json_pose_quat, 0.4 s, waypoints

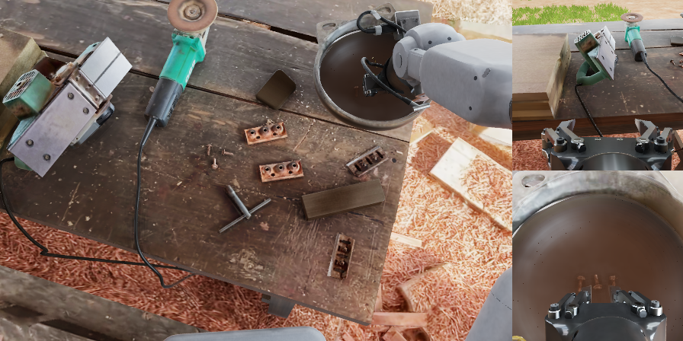R 642 -308 20, 37 3 -93, 8 -100 0, 24. L 300 442 145, 75 -31 -59, -40 -92 -1, 88. Camera 112 -33 861, 40 -2 -92, -6 -100 0
{"right": {"position": [0.642, -0.308, 0.020], "rotation": [0.007, -0.981, -0.041, -0.191], "gripper": 0.024}, "left": {"position": [0.300, 0.442, 0.145], "rotation": [0.086, 0.871, -0.183, 0.447], "gripper": 0.088}}

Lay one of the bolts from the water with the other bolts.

{"right": {"position": [0.645, -0.307, 0.020], "rotation": [0.008, -0.980, -0.043, -0.192], "gripper": 0.000}}
